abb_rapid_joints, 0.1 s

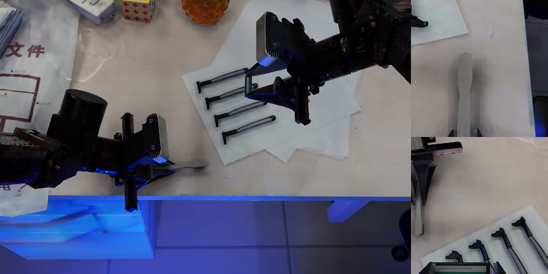R joints 10 103 83 -51 -47 -67, 361 -111 148, 6 76 -65, 100 -7 0, 37. L joints -26 105 42 13 44 42, 279 27 10, 8 -82 -56, -99 -10 0, 10. Camera -1 -1 697, 44 -5 -89, -1 -100 5
T_ROB_R: MoveAbsJ [9.8,102.7,82.5,-50.7,-47.5,-67.5], vmax, fine, tool0;
T_ROB_R: g_MoveTo 37.1;
T_ROB_L: MoveAbsJ [-25.9,104.7,41.7,13.0,43.8,42.0], vmax, fine, tool0;
T_ROB_L: g_MoveTo 9.5;

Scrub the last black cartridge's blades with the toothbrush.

T_ROB_R: g_MoveTo 0.0;
T_ROB_L: MoveAbsJ [-25.4,100.0,43.7,5.7,44.5,42.7], vmax, fine, tool0;
T_ROB_L: g_MoveTo 0.0;
